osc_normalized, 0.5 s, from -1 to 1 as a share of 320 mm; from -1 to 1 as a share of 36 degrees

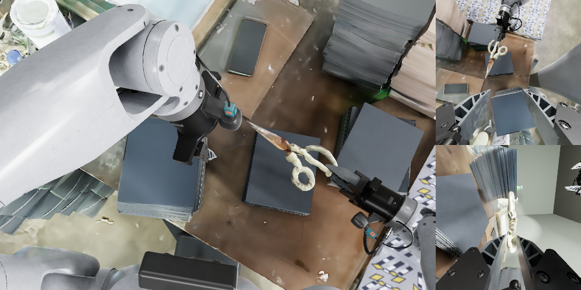R 298 -240 172, 46 89 -7, 10 3 99, 15. L 273 5 386, -5 -34 -94, -99 14 0, 58. Camera 109 -26 1010, 24 4 -97, 16 -99 0

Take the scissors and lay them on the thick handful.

[-0.102, -0.023, -0.198, 0.066, 0.168, -0.036, 1.00, 0.000, 0.000, 0.000, 0.003, 0.001, 0.001, -0.41]
